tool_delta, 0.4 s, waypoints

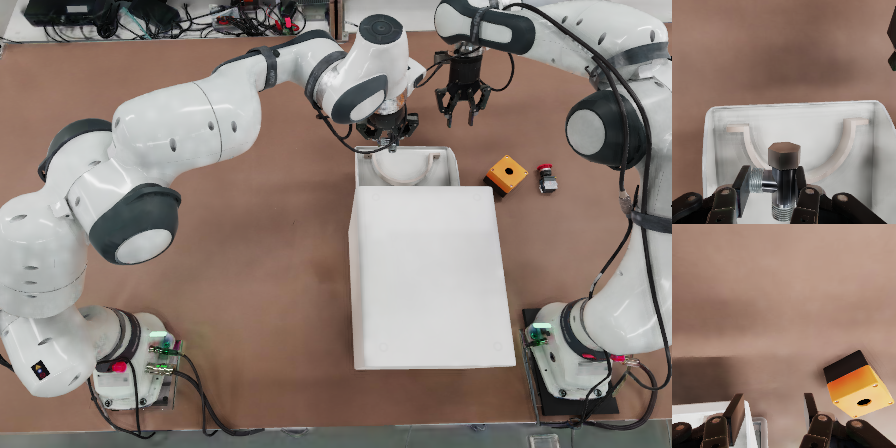R 318 908 639, 7 83 -55, 100 -6 5, 50. L 111 819 526, 14 99 7, 99 -13 -2, 36. Camera 1038, -2 93 36, 100 2 0

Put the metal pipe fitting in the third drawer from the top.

R503486510506495498501 L503539557504504497464
